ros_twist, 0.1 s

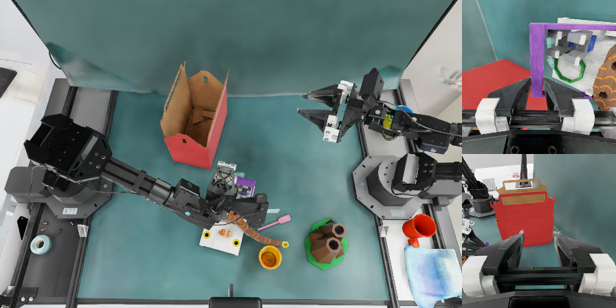R 123 -180 273, 37 91 -17, 93 -38 0, 42. L -10 20 101, 68 -15 -72, -70 19 -69, 18. Camera -304 -1 906, 42 1 -91, 0 -100 -1

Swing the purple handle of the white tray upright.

right_twist: {linear: {x: 0.000, y: 0.000, z: 0.000}, angular: {x: 0.00, y: 0.00, z: 0.00}}
right_gripper: {position: 0.042}
left_twist: {linear: {x: -0.038, y: 0.010, z: 0.025}, angular: {x: -0.14, y: -0.50, z: -0.01}}
left_gripper: {position: 0.000}
